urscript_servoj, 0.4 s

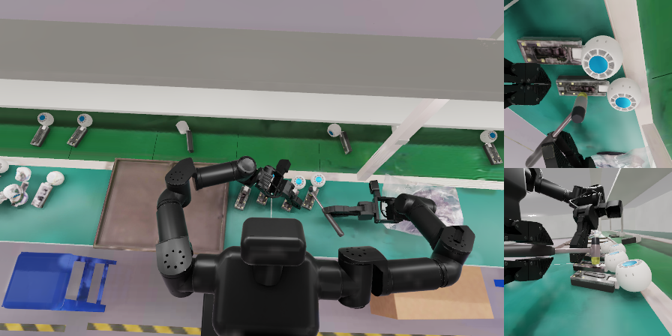R joints -35 -84 68 -88 -105 55 63, 272 -270 100, 0 98 -22, -7 -21 -97, 22. L joints -71 21 -93 -87 147 41 35, 308 -161 52, -26 -57 -78, -31 -71 63, 0. Camera -33 44 1276, 39 0 -92, 3 -100 1
servoj([-0.6058, -1.4640, 1.1879, -1.5424, -1.8281, 0.9681, 1.1026]) # right
rq_move(203) # right
servoj([-1.2426, 0.3704, -1.6258, -1.5267, 2.5644, 0.7172, 0.6055]) # left
rq_move(255) # left

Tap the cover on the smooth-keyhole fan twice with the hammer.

rq_move(255) # right
servoj([-1.2179, 0.3397, -1.6148, -1.4530, 2.5198, 0.7499, 0.4962]) # left
